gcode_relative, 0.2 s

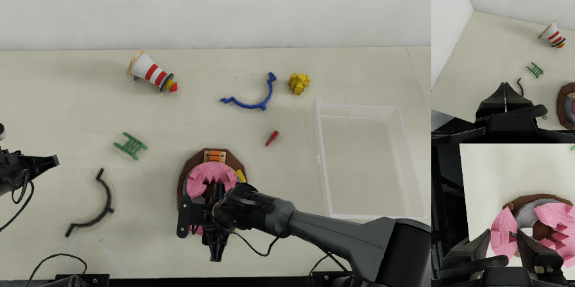R 147 3 75, 2 25 -97, 100 -7 0, 50. L 244 369 230, 52 16 -84, 28 -96 -2, 0. Camera 9 -10 834, 42 -1 -91, -1 -100 0

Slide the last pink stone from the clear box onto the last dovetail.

T1 G91 G1 X-0.8 Y0.2 Z-0.7 A0.0 B0.0 C0.0 S38.0
T2 G91 G1 X0.3 Y-0.1 Z-0.4 A0.2 B0.0 C0.0 S0.0
